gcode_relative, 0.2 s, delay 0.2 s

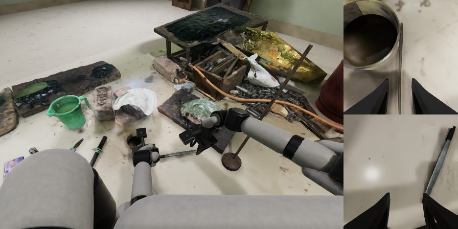R 447 -34 137, -18 29 -94, 87 50 -1, 40. L 507 196 24, 62 15 -77, 22 -97 -1, 28. Base. Camera 62 61 741, 69 1 -72, 1 -100 0

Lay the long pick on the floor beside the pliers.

T1 G91 G1 X0.0 Y0.0 Z0.0 A0.0 B0.0 C0.0 S41.2
T2 G91 G1 X-0.9 Y0.8 Z-6.3 A0.2 B-0.3 C0.1 S27.1
